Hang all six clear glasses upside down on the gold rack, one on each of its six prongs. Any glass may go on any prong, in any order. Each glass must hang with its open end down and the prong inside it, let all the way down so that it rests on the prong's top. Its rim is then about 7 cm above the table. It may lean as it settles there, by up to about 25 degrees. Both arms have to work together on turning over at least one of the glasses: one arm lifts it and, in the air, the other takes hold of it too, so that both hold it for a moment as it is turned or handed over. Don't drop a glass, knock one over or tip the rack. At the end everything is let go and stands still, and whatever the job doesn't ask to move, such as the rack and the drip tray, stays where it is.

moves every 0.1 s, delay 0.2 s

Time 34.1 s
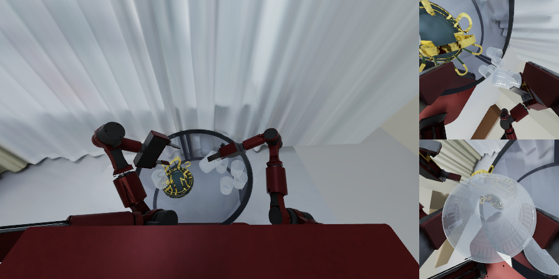C548 R503643353411546499541580543078e562633279 L460637353569564533550424542090e449629276 E500548

R502469519481518527490 L541482515519511469500
R502472517483517525490 L537483513518511471500
R502480512488513518490 L526488509514508479500
R501485508491509513490 L516492507509505485500
R500492504495505507490 L508495504504503493500
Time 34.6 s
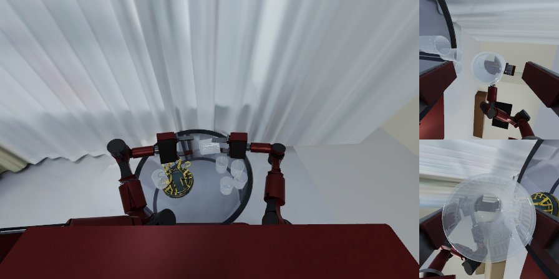C548 R504629362402506521507600505078e554632273 L481629360596508528507400505090e447632271 E500548

R500497501499502503490 L502498502
hold
hold
hold
hold
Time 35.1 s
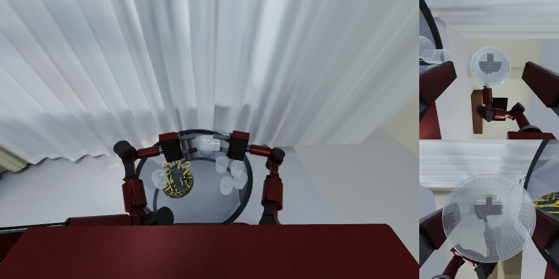C548 R504627363403500525500600500078e551632270 L483627362597501526501400501090e446632272 E500548

L506499500
L512498501
L519499501
L523500501
L519500500
L514500500
L507500500500500500465
